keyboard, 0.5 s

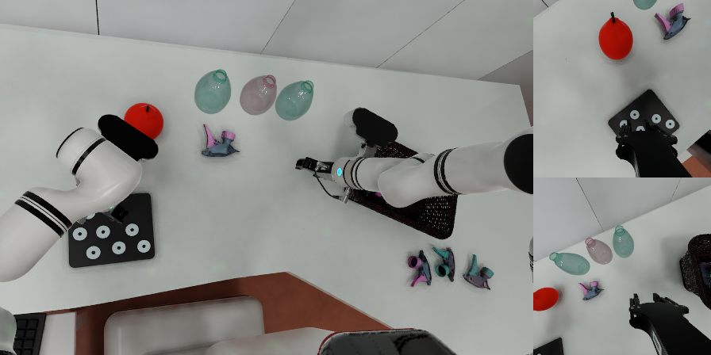R 370 753 258, -5 95 31, 96 14 -25, 41. L -43 809 148, 0 100 1, 87 1 -49, 33. Camera 861, 32 91 28, 94 -34 0

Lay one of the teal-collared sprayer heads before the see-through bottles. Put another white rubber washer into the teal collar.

R> d128 r36 s59 k2 e6 l3 L> x1
